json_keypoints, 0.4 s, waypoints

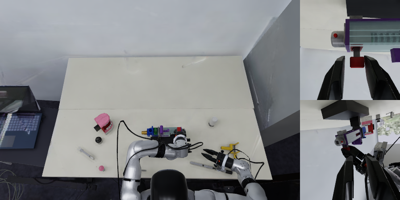R 216 -201 123, 49 83 -27, -83 54 16, 16. L 325 -85 139, 73 -8 -68, 3 100 -8, 25. Camera -9 57 1138, 45 0 -89, -2 -100 -1
{"right": {"points": [157.1, -300.6, 155.8, 230.6, -210.8, 120.4, 200.8, -191.3, 126.3]}, "left": {"points": [237.7, -75.7, 220.1, 326.0, -62.5, 136.7, 324.6, -107.8, 140.4]}}

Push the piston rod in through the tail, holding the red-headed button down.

{"right": {"points": [151.2, -298.2, 153.1, 243.4, -224.5, 118.6, 203.8, -189.9, 128.1]}, "left": {"points": [238.2, -75.1, 234.6, 325.7, -60.7, 150.7, 325.0, -105.6, 154.4]}}
